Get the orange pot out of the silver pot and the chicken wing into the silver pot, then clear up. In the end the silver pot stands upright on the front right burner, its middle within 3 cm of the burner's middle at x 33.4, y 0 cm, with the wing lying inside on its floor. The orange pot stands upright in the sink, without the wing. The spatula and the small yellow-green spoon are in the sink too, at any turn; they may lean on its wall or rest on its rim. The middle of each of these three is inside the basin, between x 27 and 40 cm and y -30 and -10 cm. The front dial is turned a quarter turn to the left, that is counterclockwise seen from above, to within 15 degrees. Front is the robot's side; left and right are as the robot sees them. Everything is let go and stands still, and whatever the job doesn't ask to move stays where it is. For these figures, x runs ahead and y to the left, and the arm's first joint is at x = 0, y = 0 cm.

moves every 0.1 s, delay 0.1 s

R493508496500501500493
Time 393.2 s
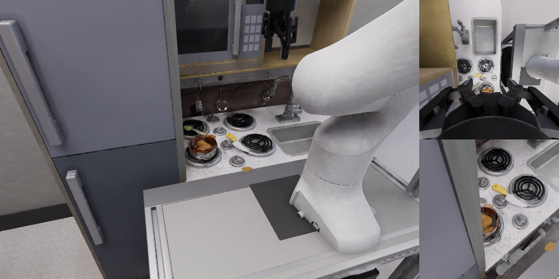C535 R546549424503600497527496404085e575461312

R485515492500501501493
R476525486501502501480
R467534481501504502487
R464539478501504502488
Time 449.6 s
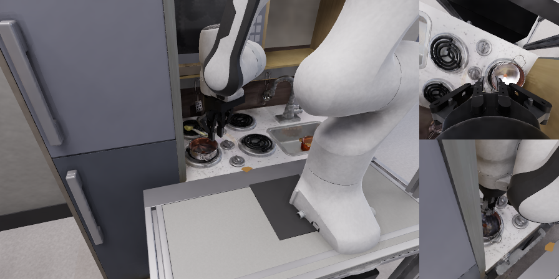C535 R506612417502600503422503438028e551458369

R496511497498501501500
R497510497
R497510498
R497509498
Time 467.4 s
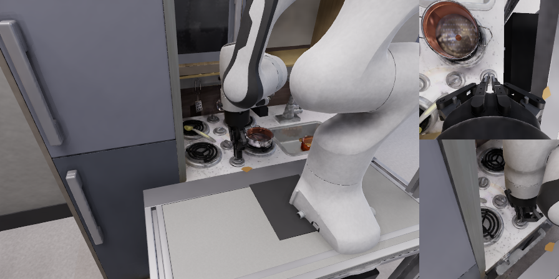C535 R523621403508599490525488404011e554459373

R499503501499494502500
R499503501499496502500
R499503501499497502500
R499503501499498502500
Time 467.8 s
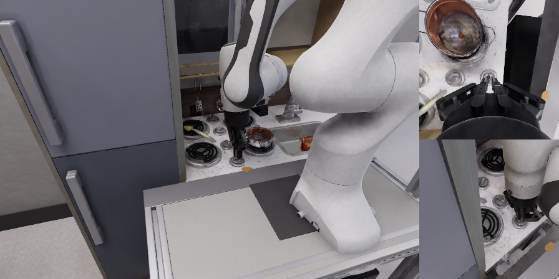C535 R523621403508599490530488405011e554459373

R499503501
R498503500
R497503500
R497503499
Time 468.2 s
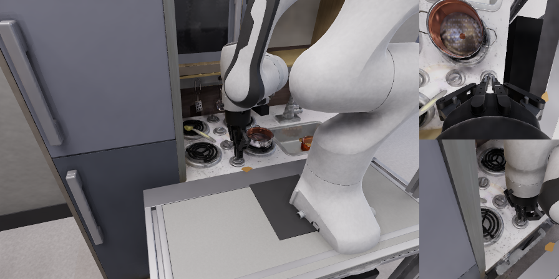C535 R524621404508599490532488406011e555459373

R496503499
R497503499
R497502500
R498502500
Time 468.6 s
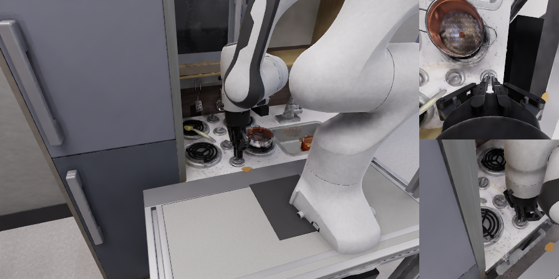C535 R524621403507599489532488406011e555459374

hold
hold
hold
hold
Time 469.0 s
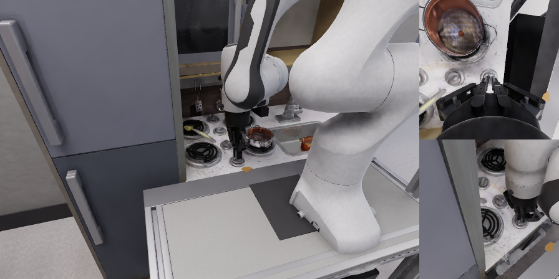C535 R523622403506599489532488406011e555459375

R499496501500500499505
R499492502500500499505
R494486510501504501519
R490480519502508502515
R485478531505514504514
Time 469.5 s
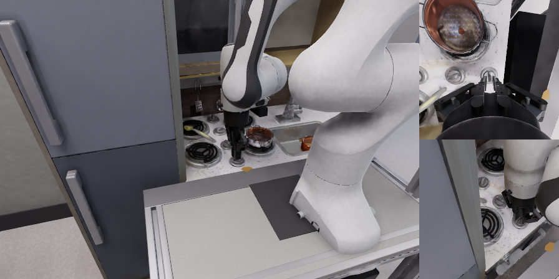C535 R521621404504599488531488406022e555459374

R483477539506518505500
R482480539507522506500
R482483537507523507500
R482486532508524507500
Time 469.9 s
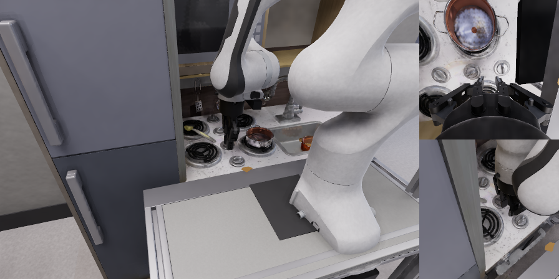C535 R515617414496600493515494401030e555459374

R481489527507526508500
R480493523506526508500
R479495521505526509500
R477498520505526510500
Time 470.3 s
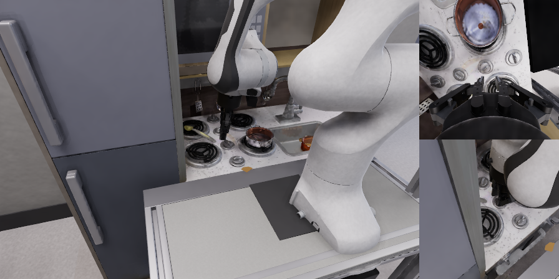C535 R511614423488599503493502400030e555459375

R476499519505526510500
R477500518505525510500
R480501516504522508500
R484502515503519507500
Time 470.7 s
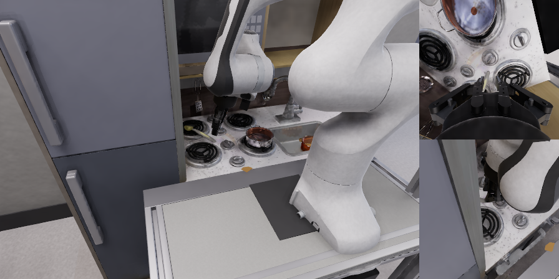C535 R505613429480597513470506405030e554461379

R488502511502514504500
R491503509501511503500
R493504507501508502500
R493505507501507502500
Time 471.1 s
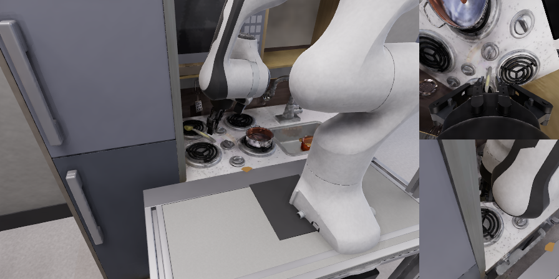C535 R503614432477596517459506409030e552463383

R493506507501507501500
R493507507501507501500
R492505506501506501500
R493503505501505501500
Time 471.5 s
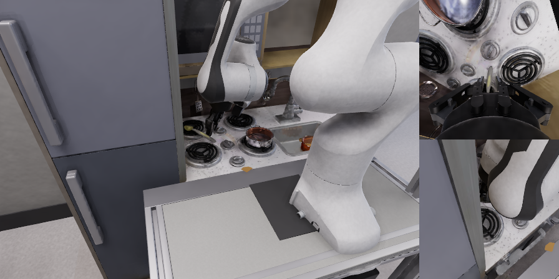C535 R502617433476595519456507411030e551465386

R495500504501504501500
R497499504501504500500
R498497504501504500500
R498497504501504500500
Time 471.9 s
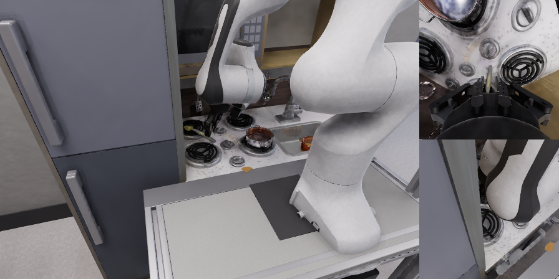C535 R501618433476595519455506411030e550466388

R497497502
R498497501
R499498500
hold
